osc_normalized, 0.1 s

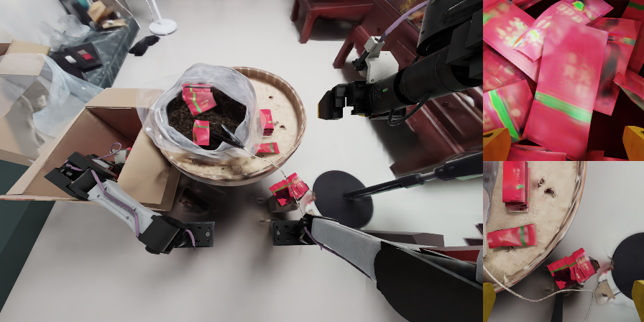R 279 -248 728, 45 2 -89, 3 -100 -1, 94. L 361 645 210, 54 7 -84, 10 -100 -2, 77. Camera 33 12 990, 41 -2 -91, -2 -100 1

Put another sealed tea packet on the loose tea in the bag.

[0.000, 0.000, 0.000, 0.000, 0.000, 0.000, -1.00, 0.010, 0.005, -0.027, 0.010, -0.007, 0.006, -0.65]
